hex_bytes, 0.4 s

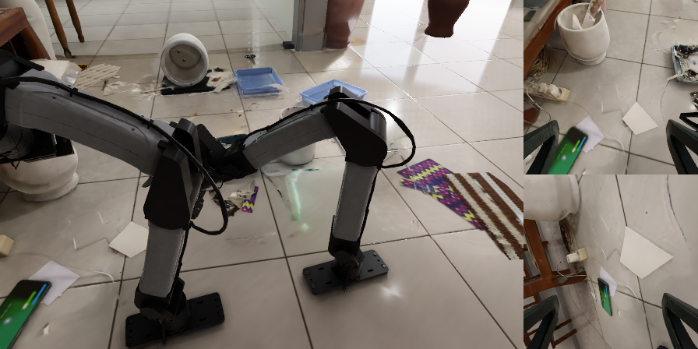R -238 532 594, -80 58 14, 57 81 -12, 98. L -409 328 494, -32 65 69, 91 1 40, 98. Camera 684, 0 61 79, 100 0 0

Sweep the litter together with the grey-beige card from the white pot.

done
